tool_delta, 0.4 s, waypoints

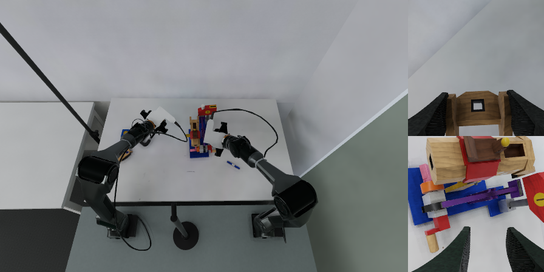R 57 817 465, -37 72 58, 18 -56 81, 36. L -209 851 587, 13 65 75, 77 42 -49, 55. Camera 980, 1 87 50, 100 -1 0

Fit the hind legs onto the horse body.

R542456470544515527501 L499572432490529550459
